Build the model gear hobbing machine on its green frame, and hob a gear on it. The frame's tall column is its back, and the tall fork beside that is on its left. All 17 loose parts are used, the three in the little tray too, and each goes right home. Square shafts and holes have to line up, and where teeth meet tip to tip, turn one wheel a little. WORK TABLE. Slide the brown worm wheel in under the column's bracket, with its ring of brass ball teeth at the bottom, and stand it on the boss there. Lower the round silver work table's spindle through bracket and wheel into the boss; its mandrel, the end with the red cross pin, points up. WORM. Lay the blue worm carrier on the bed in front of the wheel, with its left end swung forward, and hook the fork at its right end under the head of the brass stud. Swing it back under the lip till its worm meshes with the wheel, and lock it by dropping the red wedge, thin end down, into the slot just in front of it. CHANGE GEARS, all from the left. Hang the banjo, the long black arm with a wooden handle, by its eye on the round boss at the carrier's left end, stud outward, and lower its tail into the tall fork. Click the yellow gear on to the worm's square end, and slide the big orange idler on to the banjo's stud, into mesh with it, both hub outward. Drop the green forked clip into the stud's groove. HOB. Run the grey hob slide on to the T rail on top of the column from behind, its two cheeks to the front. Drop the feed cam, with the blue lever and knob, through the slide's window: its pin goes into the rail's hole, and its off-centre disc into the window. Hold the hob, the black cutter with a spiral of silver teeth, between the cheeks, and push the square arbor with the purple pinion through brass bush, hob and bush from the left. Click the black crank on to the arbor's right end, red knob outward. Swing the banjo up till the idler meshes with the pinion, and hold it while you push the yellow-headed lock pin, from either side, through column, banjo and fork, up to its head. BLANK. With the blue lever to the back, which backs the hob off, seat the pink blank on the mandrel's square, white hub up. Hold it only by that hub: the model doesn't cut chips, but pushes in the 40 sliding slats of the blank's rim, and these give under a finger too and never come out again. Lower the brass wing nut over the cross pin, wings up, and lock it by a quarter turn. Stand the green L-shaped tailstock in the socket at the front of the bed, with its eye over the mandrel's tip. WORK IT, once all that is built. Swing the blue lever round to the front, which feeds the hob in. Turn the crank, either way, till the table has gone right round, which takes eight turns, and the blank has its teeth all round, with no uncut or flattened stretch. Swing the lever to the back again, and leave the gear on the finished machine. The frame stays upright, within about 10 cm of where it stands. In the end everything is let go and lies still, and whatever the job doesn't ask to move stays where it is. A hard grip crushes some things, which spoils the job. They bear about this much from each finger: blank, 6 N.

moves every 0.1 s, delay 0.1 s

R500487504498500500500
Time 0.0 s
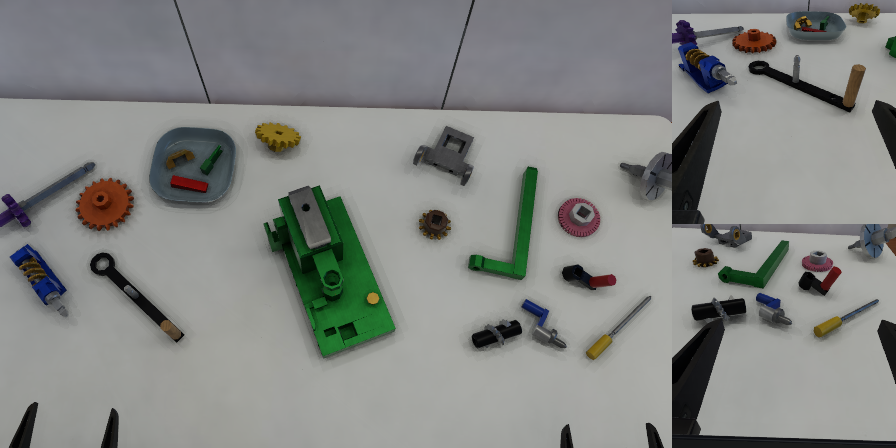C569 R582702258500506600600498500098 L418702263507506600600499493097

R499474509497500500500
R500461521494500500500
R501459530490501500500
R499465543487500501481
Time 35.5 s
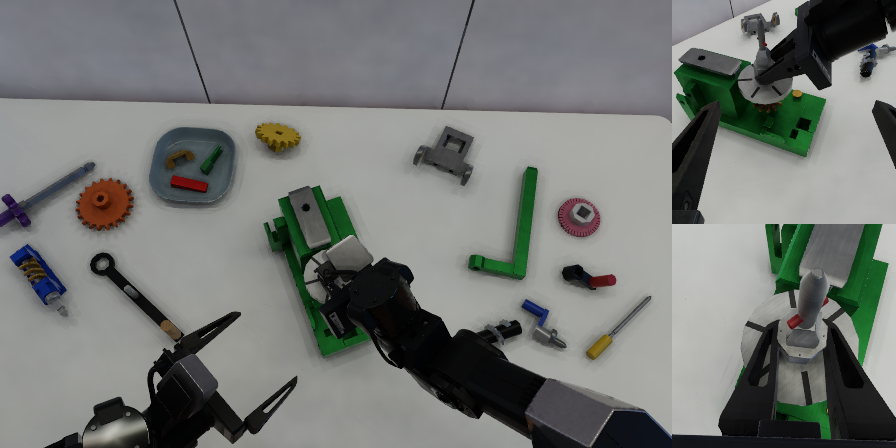C569 R496700308449558564578500562027 L479678278571522567569500427097

R500502500
hold
R500501500500500500524
R500501500500500500524
R500501500500500499520
hold
R500498500
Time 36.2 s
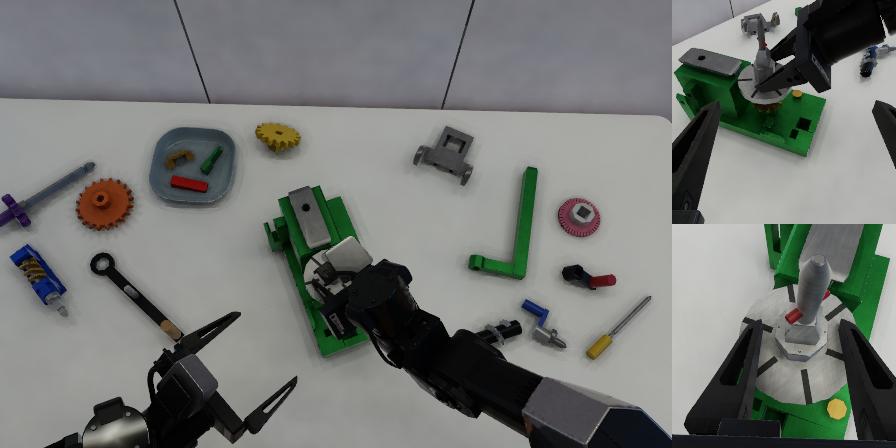C569 R496702308450559564578499562049 L479678278571522567569500427097

R500498499
R500498500
R504493494
R508489489
R513481483
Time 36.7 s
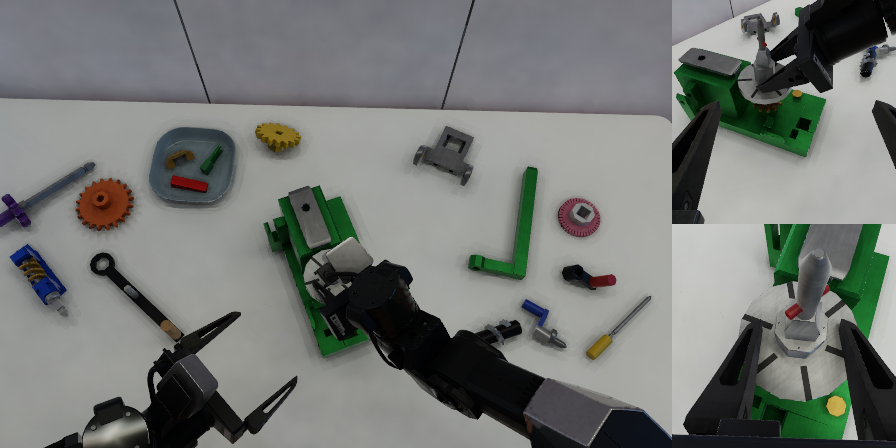C569 R497701307450559564578499562050 L479678278571522567569500427097

R516477480
R511481486
R504487494
R501495498
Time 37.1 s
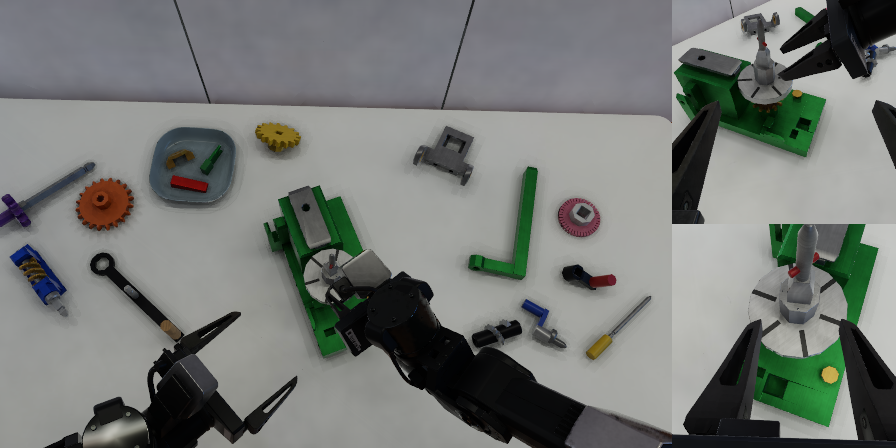C569 R501695302450558564578499562050 L479678278571522567569500427097

hold
hold
R505487495500500502500 L490507505497494501500
R510473490501499503500 L480514511494487501500
R516464487506498507500 L477515511493485501500
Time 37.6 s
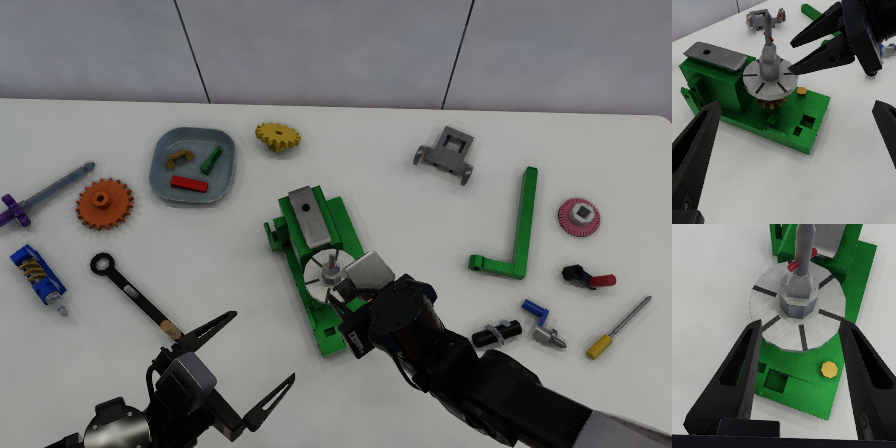C569 R503694300450559563578499562050 L477680279567524570573499431097

R520460485510497511500 L477514510494486501500
R523466484510497511500 L480511508496488501500
R528470483513497512540 L476512509496486502473
R532473482515497514540 L471514510495483501473
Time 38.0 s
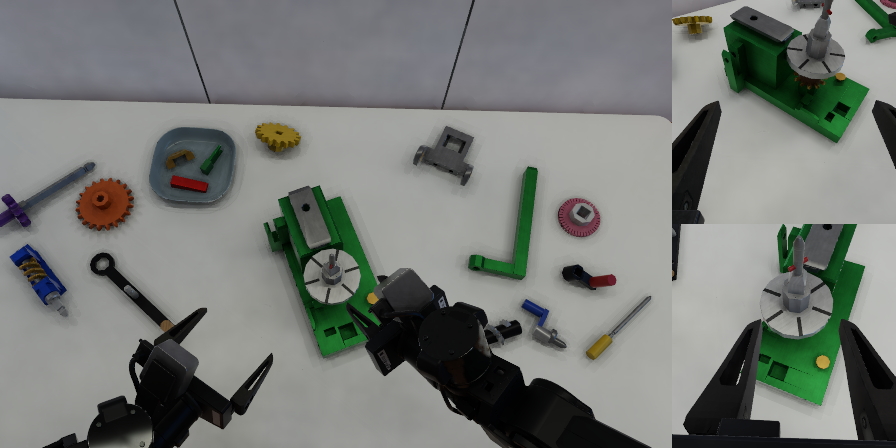C569 R508683295441546566575501566057 L469685283552531580585495447092

R526482486510499510533 L480510507496489501484
R524485488510500508513 L478510506497488501500
R522486486512499509505 L471511509496483501500
R518494489507499506500 L465513509496481501500
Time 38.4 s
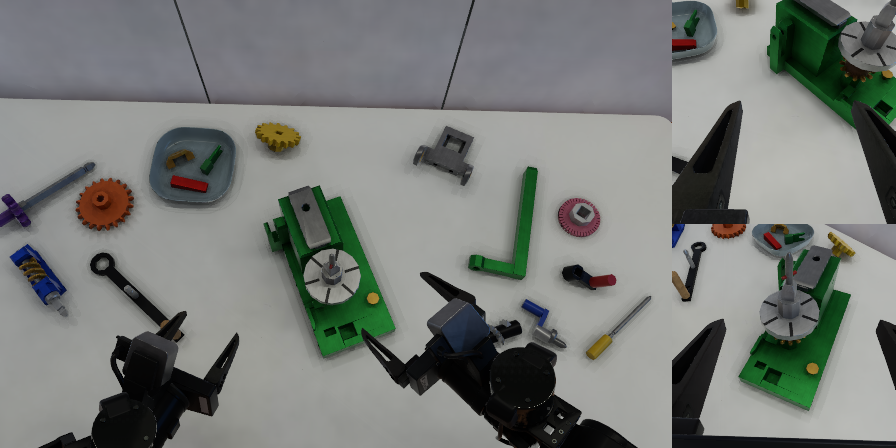C569 R516677289435528570573500568096 L459689287535536587593493465070

R510495495503500502500 L464512509497480501500
R504494501 L464511508498480501500
R502496501 L464511507497480502500
R501498501 L464511506497480502500
